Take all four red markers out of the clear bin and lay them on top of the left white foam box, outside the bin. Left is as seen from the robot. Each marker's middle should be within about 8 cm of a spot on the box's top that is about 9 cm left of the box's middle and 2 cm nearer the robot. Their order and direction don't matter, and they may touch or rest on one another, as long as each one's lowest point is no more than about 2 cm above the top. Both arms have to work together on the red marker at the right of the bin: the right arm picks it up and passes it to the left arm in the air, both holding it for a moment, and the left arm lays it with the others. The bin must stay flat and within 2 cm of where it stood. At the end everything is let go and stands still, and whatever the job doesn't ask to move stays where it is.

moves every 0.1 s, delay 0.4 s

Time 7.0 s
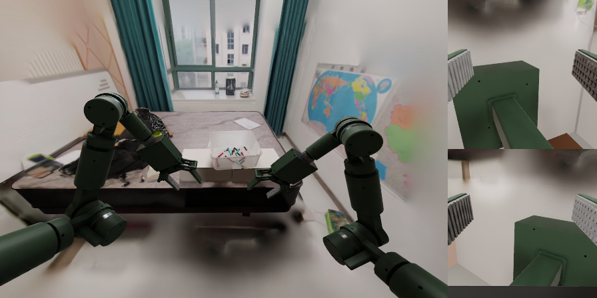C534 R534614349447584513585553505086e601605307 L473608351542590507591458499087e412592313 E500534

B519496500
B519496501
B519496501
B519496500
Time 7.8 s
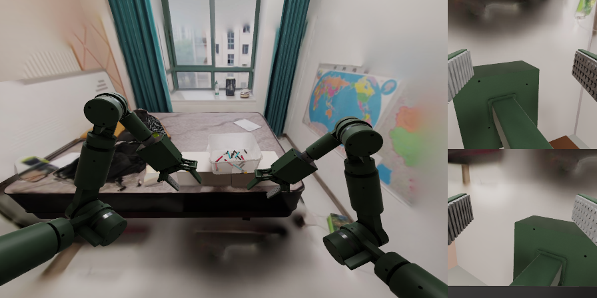C533 R528616345447584513585553503086e595607302 L467611347542590506591458498087e405594311 E500534

B519496500
B519496501
B519495501
B519495500
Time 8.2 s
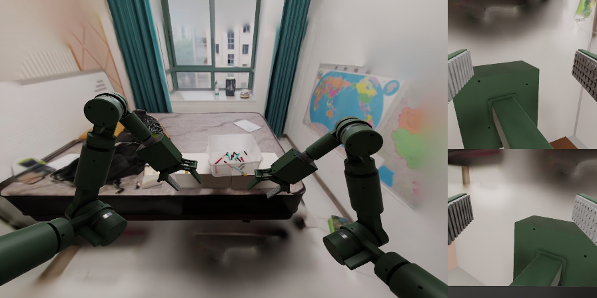C533 R531613348447584513585553504086e597603305 L470607350542590506591458498087e408590313 E500534

B519495500
B519496501
B519496501
B519496500
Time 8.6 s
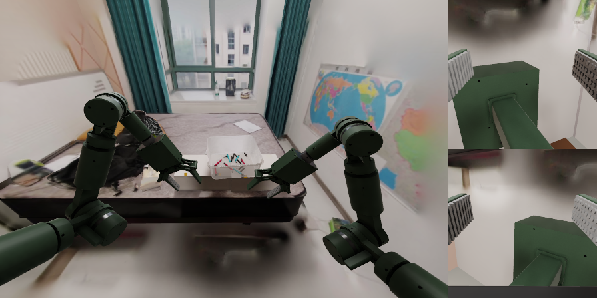C533 R525615350447584513585553503086e592606307 L464609352542590506591458498087e402593316 E500534

B519496500
B519496501
B519496501
B519496501
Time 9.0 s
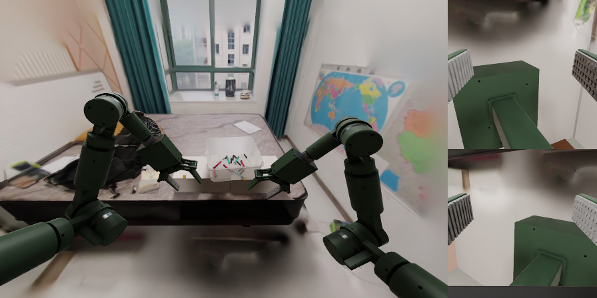C534 R532616353447584513585553504086e599607310 L471610355542590506591458498087e409593319 E500534

B519496500
B519496500
B519496500
B519496500
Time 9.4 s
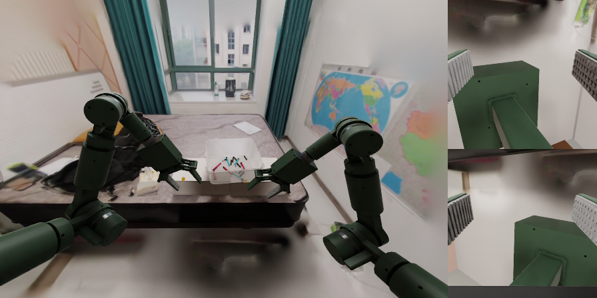C533 R530613348447584514585553503086e596604305 L469608351542590506591458497087e407591314 E500534

B519496501
B519496501
B519496500
B519496500
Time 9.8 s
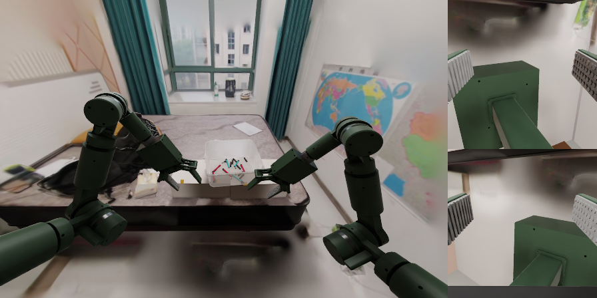C533 R532614347447584513585553504086e599605305 L471609350542590506591458498087e409592313 E500534

B519496501
B519495501
B519495501
B519495500
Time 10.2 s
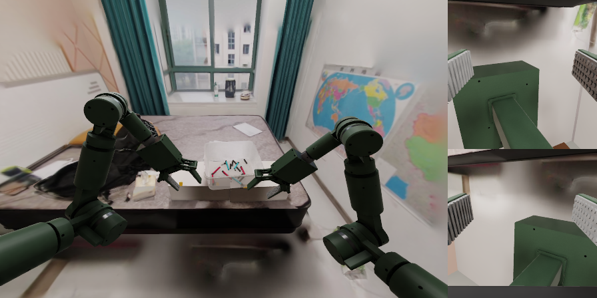C533 R534612350447584513585553504086e601603308 L473607352542590506591458498087e411590316 E500534

B519496500
B519496501
B519496501
B519496500
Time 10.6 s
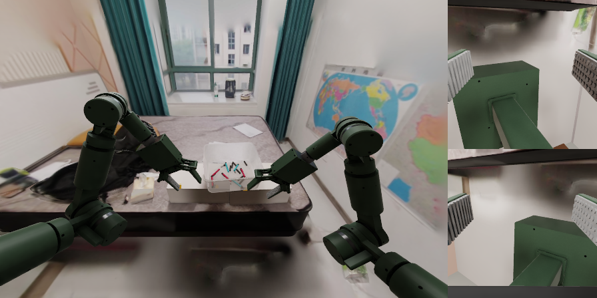C534 R532617348447584513585553503086e598608306 L471611351542590506591458498087e409594314 E500534

B519496500
B519496500
B519496501
B519496501
